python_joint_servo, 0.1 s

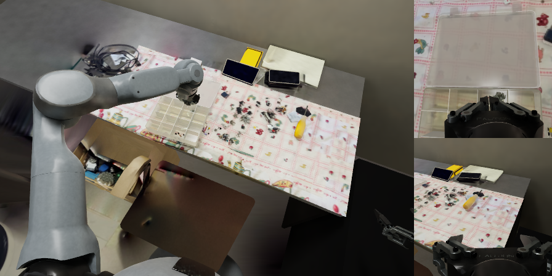R joints -128 29 104 113 64 -35 -34, 418 -446 234, 75 31 -58, 38 -93 -1, 101. L joints 138 59 -85 -68 -153 40 -50, 654 274 56, 25 18 -95, 8 -98 -16, 4. Camera 137 -9 879, 42 16 -89, 35 -94 0
right.servo_j([-2.237, 0.499, 1.807, 1.972, 1.116, -0.611, -0.600])
right.gripper.move(0.101)
left.servo_j([2.405, 1.034, -1.487, -1.188, -2.675, 0.691, -0.881])
left.gripper.move(0.004)

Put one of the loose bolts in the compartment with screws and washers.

left.servo_j([2.431, 1.043, -1.484, -1.175, -2.657, 0.677, -0.862])
left.gripper.move(0.000)
